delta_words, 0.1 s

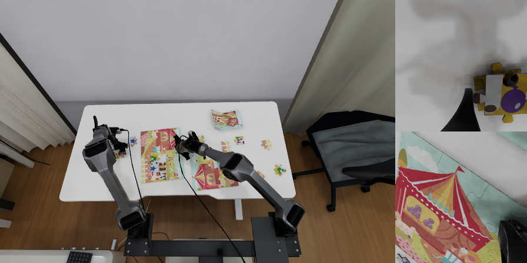R -133 1127 536, -36 88 31, 47 46 -75, 0. L -459 1114 517, 1 100 -1, 100 -1 -3, 59. Camera 1144, -2 87 50, 100 2 0

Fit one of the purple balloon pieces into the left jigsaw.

R right 2 down 11 near 2 tipnear 1 L right 1 up 6 tipaway 1 ccw 35 close 2
